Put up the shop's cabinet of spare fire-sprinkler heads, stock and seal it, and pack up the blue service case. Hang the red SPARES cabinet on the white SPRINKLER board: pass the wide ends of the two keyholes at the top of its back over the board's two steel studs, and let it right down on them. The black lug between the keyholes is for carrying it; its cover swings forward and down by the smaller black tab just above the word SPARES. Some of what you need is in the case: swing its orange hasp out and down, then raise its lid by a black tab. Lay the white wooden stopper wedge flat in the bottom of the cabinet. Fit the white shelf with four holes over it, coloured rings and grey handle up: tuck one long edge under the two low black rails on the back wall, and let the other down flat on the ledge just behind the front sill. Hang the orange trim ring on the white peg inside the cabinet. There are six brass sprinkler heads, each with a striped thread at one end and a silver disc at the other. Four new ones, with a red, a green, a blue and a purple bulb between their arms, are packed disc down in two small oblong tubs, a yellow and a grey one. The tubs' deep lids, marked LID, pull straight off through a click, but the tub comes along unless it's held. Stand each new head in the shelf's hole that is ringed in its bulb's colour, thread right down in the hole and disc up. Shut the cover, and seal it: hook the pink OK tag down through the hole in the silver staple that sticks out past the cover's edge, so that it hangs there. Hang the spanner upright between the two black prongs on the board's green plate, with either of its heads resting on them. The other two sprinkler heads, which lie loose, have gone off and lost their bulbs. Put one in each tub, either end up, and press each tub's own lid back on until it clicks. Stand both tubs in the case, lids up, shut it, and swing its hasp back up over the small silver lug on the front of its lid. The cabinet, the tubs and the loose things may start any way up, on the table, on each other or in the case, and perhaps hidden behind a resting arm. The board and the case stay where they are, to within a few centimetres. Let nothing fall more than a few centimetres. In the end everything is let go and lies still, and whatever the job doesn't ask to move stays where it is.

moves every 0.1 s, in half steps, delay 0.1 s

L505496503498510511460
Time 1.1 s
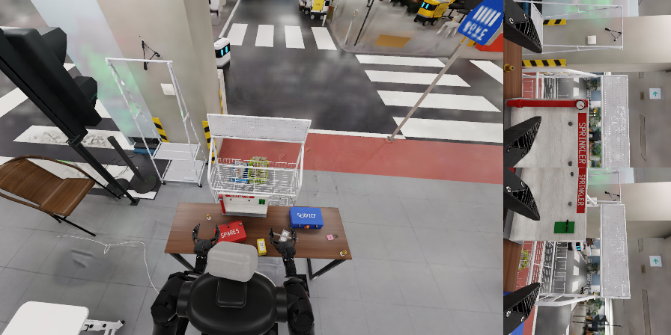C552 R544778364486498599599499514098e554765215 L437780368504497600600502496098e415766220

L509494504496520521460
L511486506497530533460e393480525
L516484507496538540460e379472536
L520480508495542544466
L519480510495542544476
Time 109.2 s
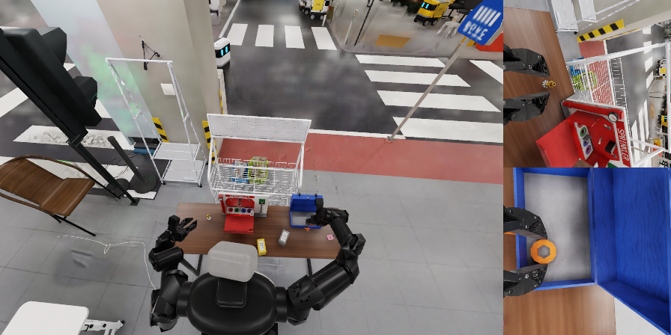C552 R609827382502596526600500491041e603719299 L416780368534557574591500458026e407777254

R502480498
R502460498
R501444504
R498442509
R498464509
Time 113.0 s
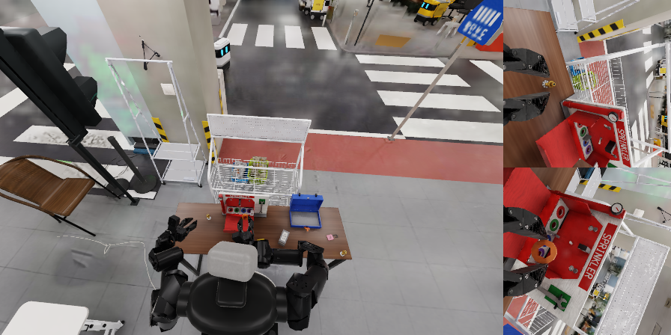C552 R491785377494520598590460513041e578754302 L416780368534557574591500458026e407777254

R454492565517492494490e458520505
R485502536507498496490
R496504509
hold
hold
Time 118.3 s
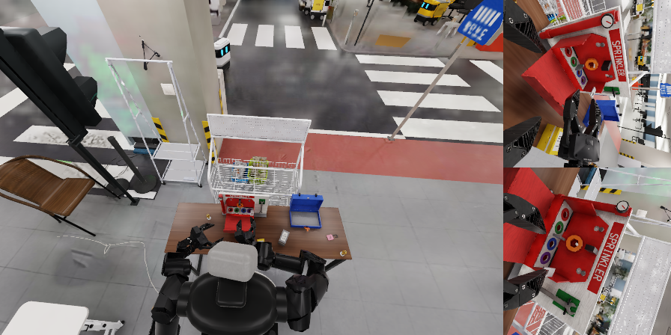C552 R495789373493531595594469516062e581760290 L462788354573541554561496421098e411774237

R570500383461510520500 L629510454506536489500
R570500383463510518500e570470414 L630506456508536488500
R570500385463508518500e573454409 L628520457508536490500e475506544
R573506382461508518500 L624536458506536491500e475508554
R555546413470508514500 L597576465505530493500
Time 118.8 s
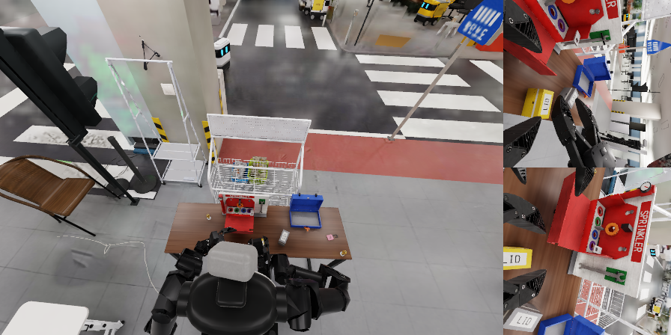C552 R513791343493561579598492516062e598752271 L494791344590530531533498406098e407775243

R535588442478506511500 L576602474505524493500
R518602468485502505500 L547626482501518496500
R511588485492502500500 L534628487500514498500e509512551
R503548495 L521610492500510500500e504508550
R499518496 L515588493500508500500
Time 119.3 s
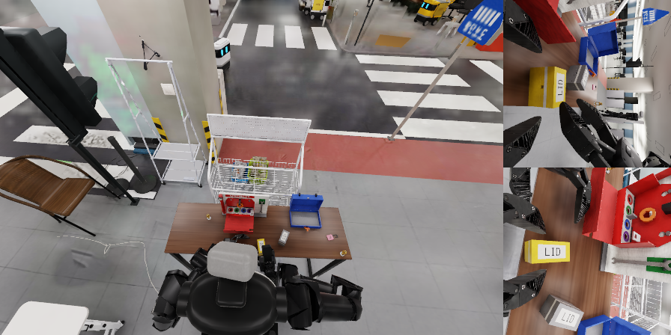C552 R520808333491570570599500513062e605745261 L509816338596524516516500401098e409778253

L508546498
L502516500
hold
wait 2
R499514515 L521504502
R496528529 L540510506
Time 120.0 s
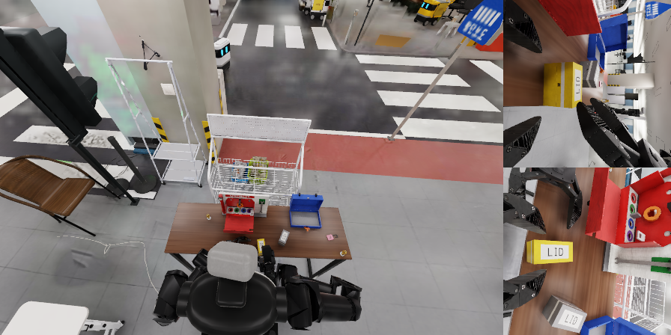C552 R519810333491571570599500513062e604746261 L511824338596524513514500401098e411779258

R497530535 L546510505
R499524533 L538510504e505502532
R500518529 L529508504e496500531
R501516524 L523510501
R501508516 L514506499
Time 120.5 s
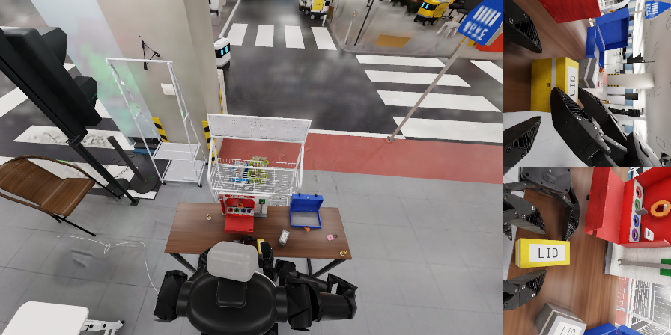C552 R518817340491571570599500513062e602750263 L520826339596524513514500401098e414780263

R502502508 L506502501
R501496504
R501496504
R503498504
R503498504
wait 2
R500498502500500500460 L500500500500502500460
R500498500500500500460 L500500500500502500460
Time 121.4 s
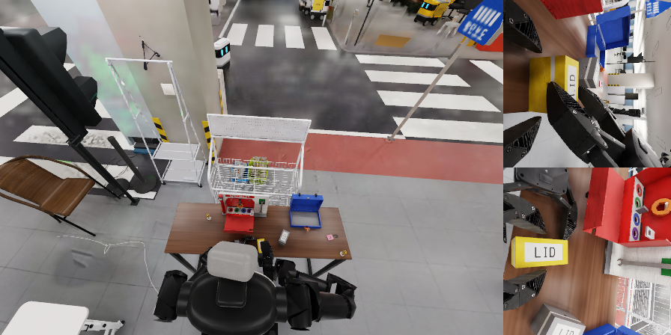C552 R519818341491571570599500513059e601751264 L521827339596524513513500401097e414780264

R500500500500500500460 L500500500500500500460
R500502498500500500460 L500500498500500500460
R500502498500500500460 L500500498500500500460
R500500498500500500460 L500500498500500500460
R500494498
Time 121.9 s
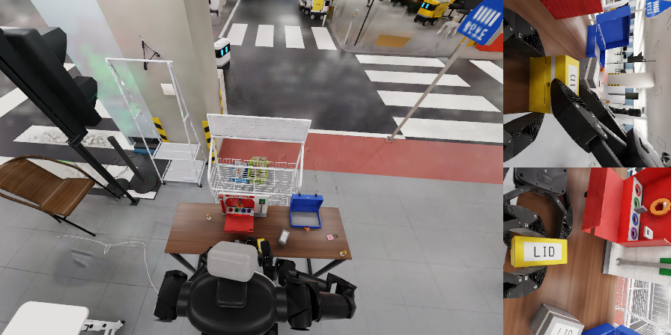C552 R519817341491571570599500513044e601751264 L521827339596524513513500401083e414780264

R500486498
R498472500
R496464503 Le484496513
R496468503 L498502502e481496516
R501476504
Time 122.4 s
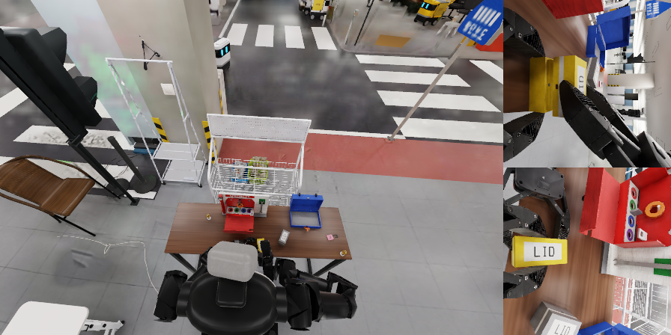C552 R518813340491571570599500513044e602749265 L521827339596524513513500401083e413780265

R501478504
R501478506
R501480506
R503482504 Le485496515
R503482504 Le485496515
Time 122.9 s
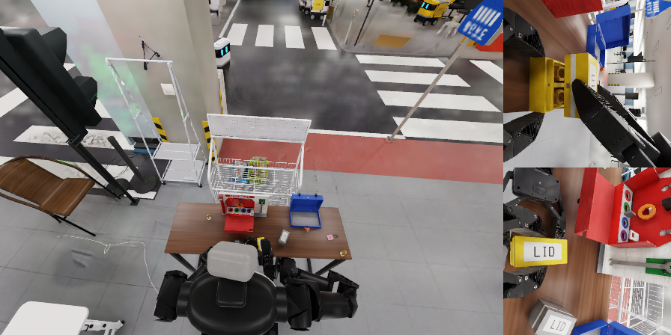C552 R518808341491571570599500513044e603748266 L521827339596524513513500401083e412779266

R501484504
R501490504
R501494504
R500496502
R500496502
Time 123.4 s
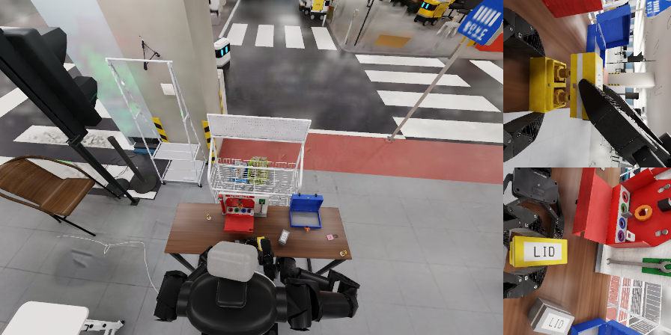C552 R518807341491571570599500513044e603748266 L521827339596524513513500401083e411779267

R500498502
hold
hold
L500500502500500500516
L500500502500500500516
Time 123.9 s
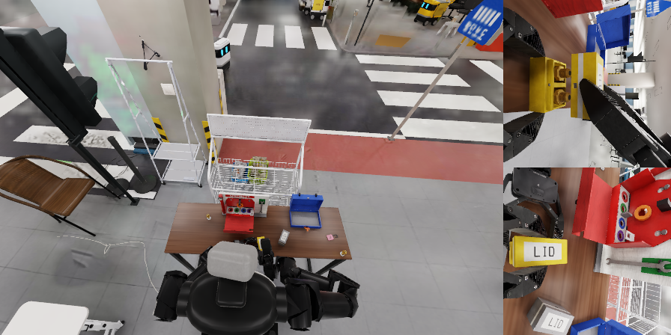C552 R518806341491571570599500513044e603748266 L521827339596524513513500401083e410779267

L500500500500500500514
L500500500500500500509
L500502500
L500502500
hold
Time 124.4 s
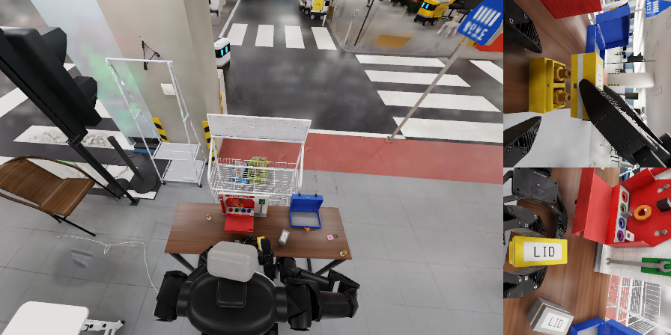C552 R518806341491571570599500513044e604747266 L521827339596524513513500401098e409779267

hold
R512490528500492500490 L471492496
R522482555500484500490 L439484492
R544478593504476499490 L415478483498496502500
R549484608504470499490 L411468474498492502500
R555522607505476497490 L396456463497488505500
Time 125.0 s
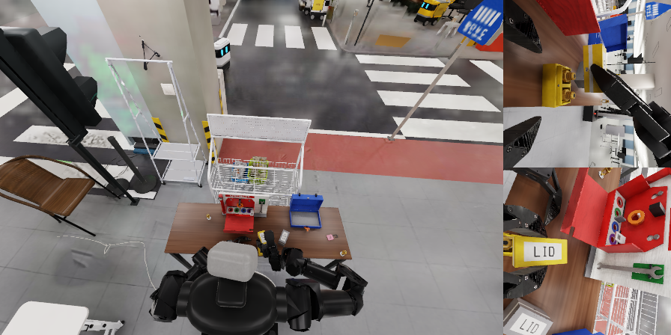C552 R520804349481571568597502525045e607740270 L511824338596525514514500401098e402777264

R546558593504480497490 L385448457495484505500
R535582558498486498490 L379440476495480505500
R527578543498490498490 L379440499495480507500
R513568522 L378440522498480509500
R508558509e483532495 L378442532497480507500
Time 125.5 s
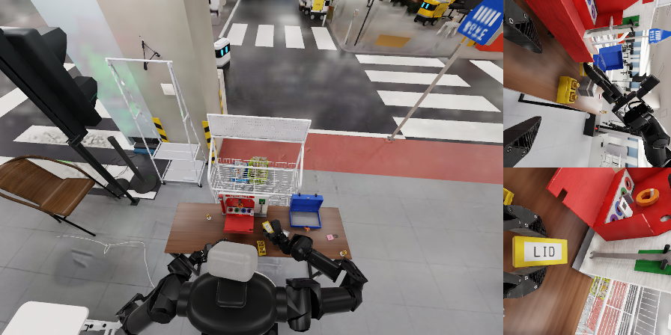C552 R530817370470570565591500542045e607739274 L479809334591530529531497405098e378759248

R500542498e488526490 L384446553495482507500
R500534492 L392450570495482507500
R501516496 L402450586498484509500
R499508496 L411456590497486507500
R499504496 L427462581499488506500
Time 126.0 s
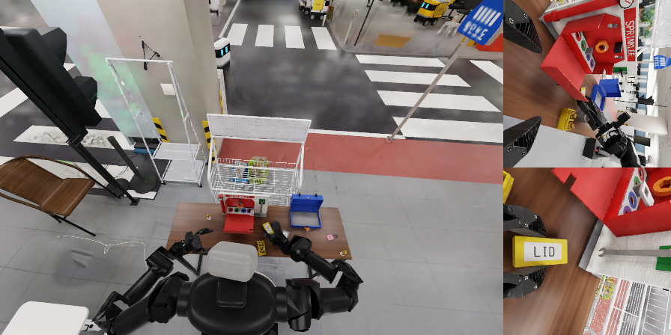C552 R531825371470570565591500542045e604744274 L453796350584536541546495411098e367745247

R499504496 L441472568501490504500
R499506496 L471486535
R499506496 L488496513
R499504496
R499504496
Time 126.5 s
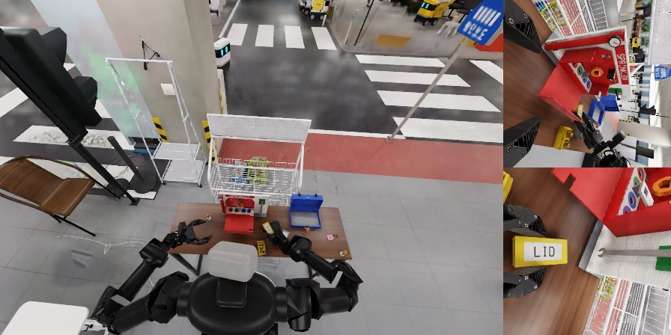C552 R530825371470570565591500542045e604744274 L443791360581537546551496414098e365743252

R499504496
R499504496
R499504496
R499504496
R499504496
R499502496
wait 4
R502502498500500500514
R502502500500500500514
R500500500500500500512
R502488512504500501506
R502488512
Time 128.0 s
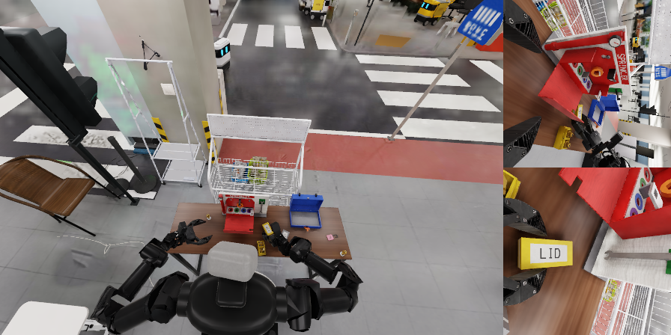C552 R530827369469571563590501543056e604744273 L443791360581537546551496414098e365743252

R502492510
R499496504
R499498504
R507476486
R518454468
R511424485488498492500
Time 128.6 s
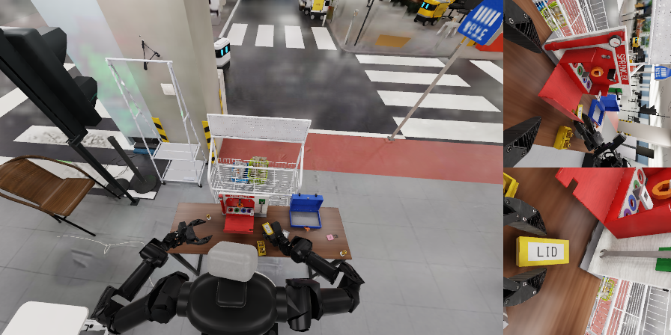C552 R531822369469570565590501543057e605742275 L443791360581537546551496414098e365743252

R496406511477494486500
R483368555480492484500
R485362566478492482500
R479384556471492479500
R478408539466492474500e414456653
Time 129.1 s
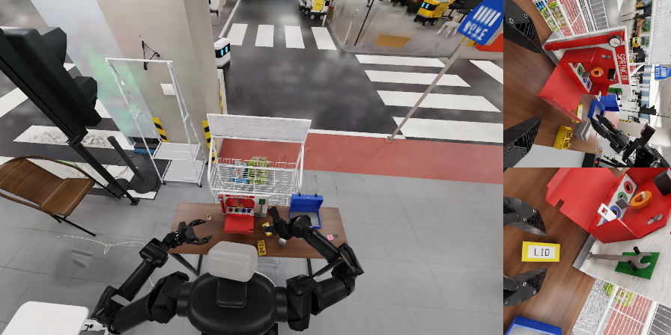C552 R530800371477587543588500547057e601734292 L443791360581537546551496414098e365743252

R468456505457488472500
R471484488455490469500
R475516458456490466500
R477532441459490468500e418426568
R480554416461492471500e432448547
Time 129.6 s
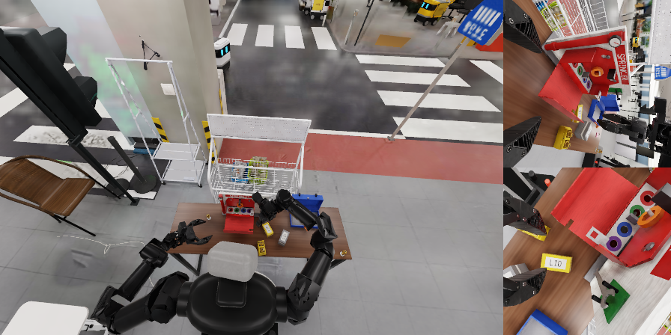C552 R521793365497600504583500556057e579721321 L443791360581537546551496414098e365743252

R485560411468494472500
R489558419473494479500
R488548435478494484500
R497526466490498492500e472484512
R501512487e487480507
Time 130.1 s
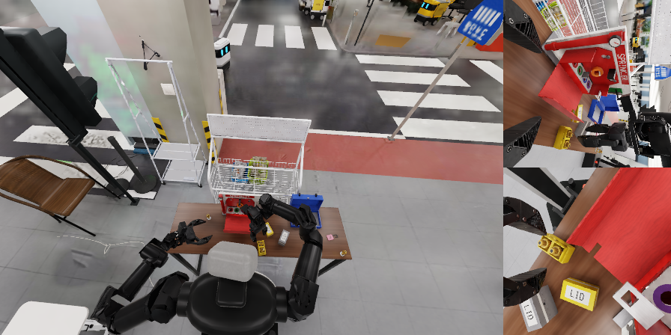C552 R516805346514597480580501560057e566717329 L443791360581537546551496414098e365743252

R508498507
hold
hold
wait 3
R505520495500500498477
R509540492498500498477
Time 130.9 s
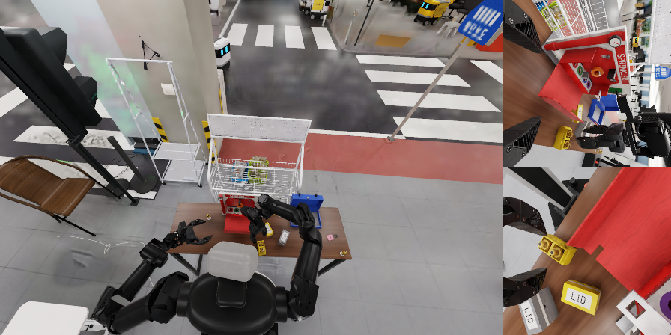C552 R517806346516597480580500560055e565715329 L443791360581537546551496414098e365743252

R507546486498500500481
R504540489498500502492e500514498
R502532489e500506498
R505524495
R502514498
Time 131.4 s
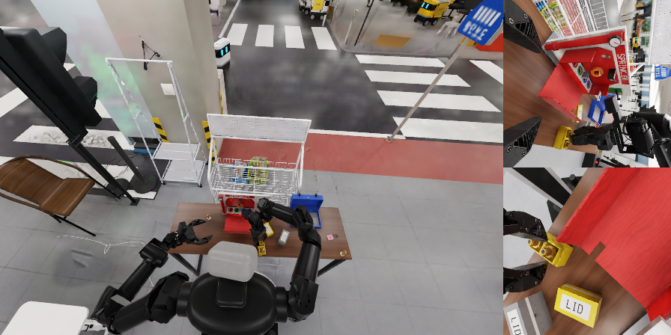C552 R519816344516597479580500561034e564719329 L443791360581537546551496414098e365743252

R499506496
hold
hold
R498500500500500500465
R498500500500500500465
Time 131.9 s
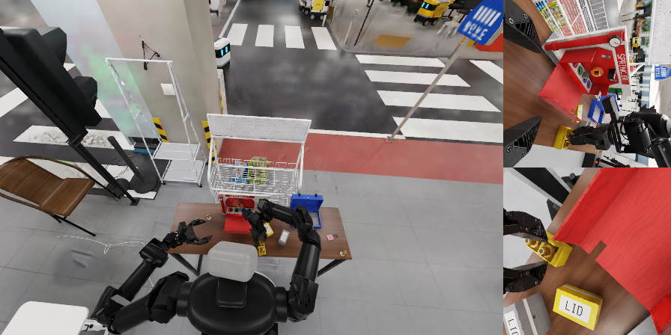C552 R519817343516597479580500561030e564720328 L443791360581537546551496414098e365743252

R500500498500500500474
R502502500500500500480
R502502500500500500480
R502500500500500500480
R502484500
R502466500
R501454504
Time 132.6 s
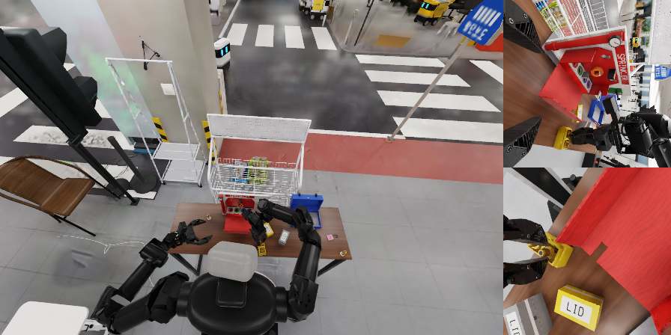C552 R519815343515596479580501560020e565719329 L443791360581537546551496414098e365743252

R501452506
R501452504
R501452504e501448506
R501452504e499444504
R501452506
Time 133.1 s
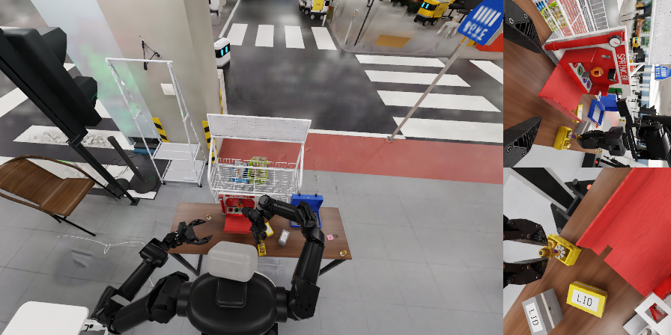C552 R519804343515596478580501560020e567710329 L443791360581537546551496414098e365743252

R499470504
R501488504
hold
hold
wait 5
R491480486502500512490 L503494467496502489460
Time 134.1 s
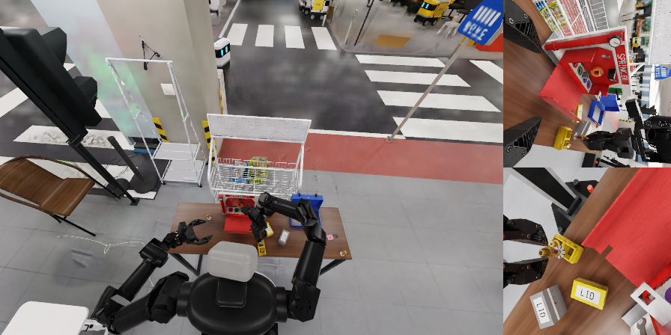C552 R519799343515597479580500561020e569705328 L443791360581537546551496414098e365744251

R480462472507502525490 L508488433493502477460
R466436456511502543490 L522478422488504462460
R457420442513502552490 L533468426486506452465
R457410460514502558490e613496417 L542462455487504446482
R457406480514500558490e595506415 L550460475484504444491
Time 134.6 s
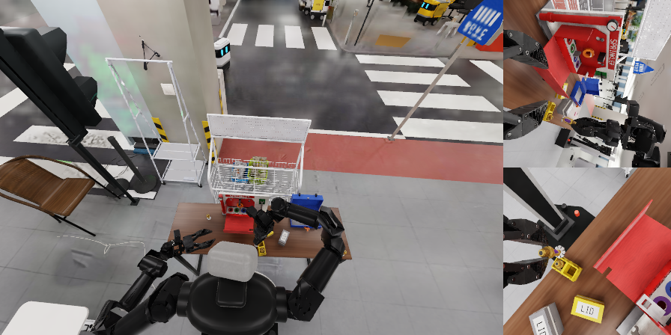C552 R512786335484598487578521560020e588704317 L449785345591515539542474413052e370747241

R462404506516502558490 L555454490484506442500
R462406512515504560490 L556452494486508442500
R466408534514504558490 L558456494486508442500
R468408552514504558490 L558454494484506444500
R474414571513504554490 L558454492484506442500
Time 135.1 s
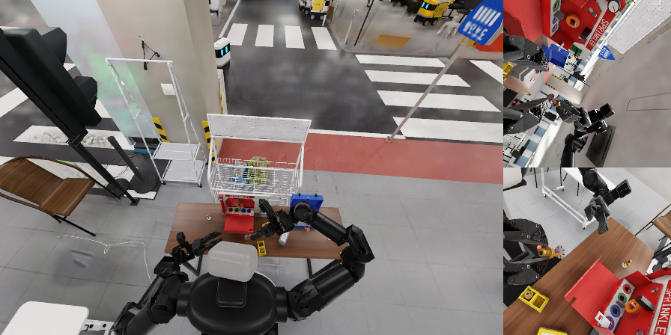C552 R502762338436577499559550563020e605707299 L463773341590472535515446417047e382760242

R480424580512504549490 L558452492486508442500
R484442569510504537490 L558454496486508442500
R489456553506504527490 L557454500486508442500
R494476528503502514490 L551462530485508448500
R498492511 L545468558486506454500
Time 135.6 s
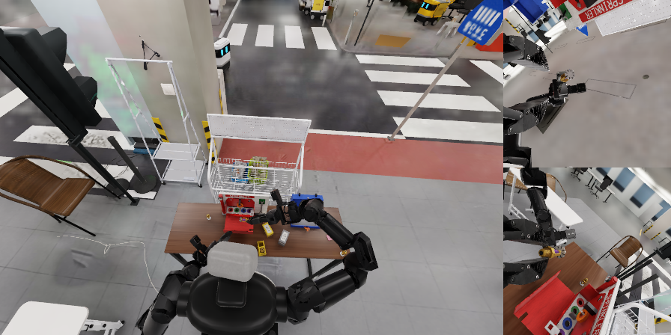C552 R497747353414551507542561567020e608711294 L476761341567436536479436426047e400772244

L531476569493504465500
L526486564494504473500
L513492540497502486500
L507496513e498502519
Le489498506
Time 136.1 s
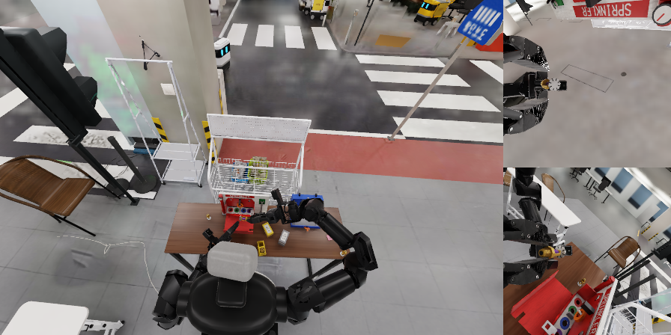C552 R497746354414551507542561567020e608711294 L482757353551423539461439431047e413779255

hold
hold
hold
L512484508
L524470515500500502500
L526462515503500504500
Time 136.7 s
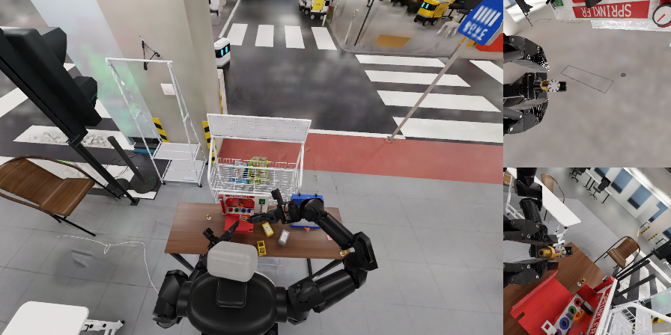C552 R497746354414550507542561567020e608711294 L483756355552424539462438431047e412779256

L521466512e488498523
L516474509e485498524
L516478507502502502500
L511488504
L502494502
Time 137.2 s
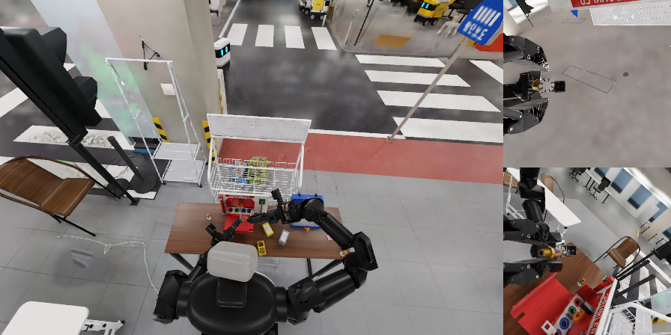C552 R497746354414550507542561567020e608711294 L488749358553424538463439430047e411779260

hold
hold
hold
L500500500500500500460
L500500500500500500460
L500500500500500500462
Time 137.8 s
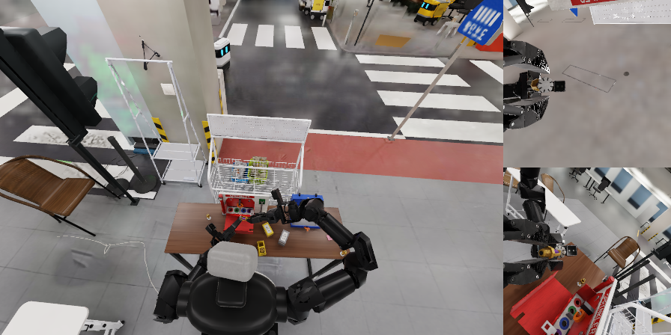C552 R497746354414550507542561567020e608711294 L488749358553424538463439430034e411779261

L500500500500500500473
L500500500500500500473
L500500500500500500473
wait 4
R500500500500500500514
R500500500500500500514
R500500500500500500512
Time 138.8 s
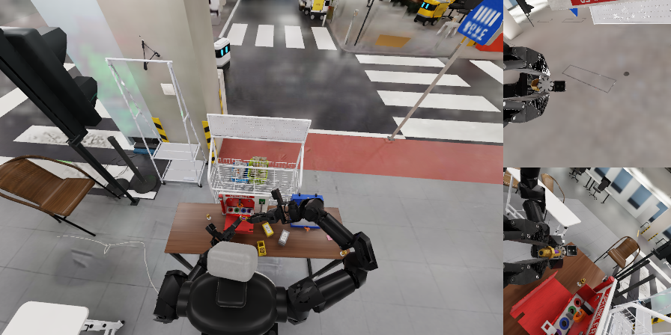C552 R497746354414550507542561567024e608711294 L488749358553424538462439430029e411779261

R500500500500500500506
hold
hold
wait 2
R516492499
R532482497
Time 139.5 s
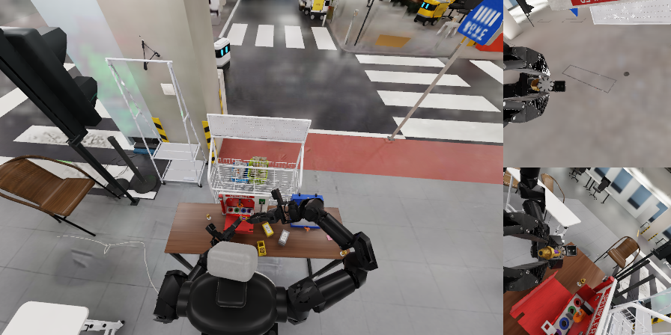C552 R497746354414550507541561567032e608711294 L488749358553424538462439430029e411779260

R541478502
R540478504
R525486503 L498504462502498508490e466488474
R511494504 L497508425501496516490e447478442
L500522392502496528490
